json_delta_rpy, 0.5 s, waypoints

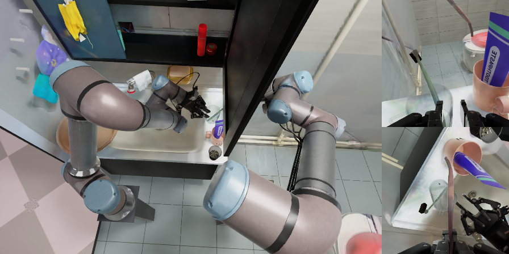R 454 -211 250, 32 55 -77, -54 78 33, 6. L 450 -91 105, -11 -77 -63, -98 18 -6, 26. Camera -97 -14 994, 46 0 -89, 5 -100 2

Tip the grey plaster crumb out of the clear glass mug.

{"right": {"position": {"x": -93.5, "y": 34.9, "z": -6.4}, "rotation": {"roll": -6.4, "pitch": -22.1, "yaw": 34.2}, "grip": 0.00}, "left": {"position": {"x": -4.8, "y": -32.9, "z": -27.1}, "rotation": {"roll": 0.6, "pitch": -0.1, "yaw": -0.2}, "grip": 0.29}}
